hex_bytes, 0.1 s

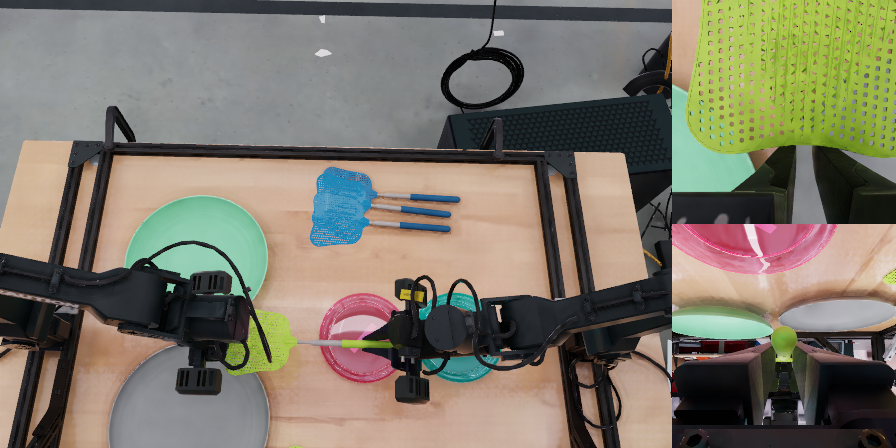R 60 898 162, -81 58 3, -3 0 -100, 12. L -168 911 170, 27 96 -1, -3 0 -100, 10. Camera 1021, 1 93 37, 100 -1 0

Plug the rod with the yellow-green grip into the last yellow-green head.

7F17FC81C800800800FFF82580280B800800800E31
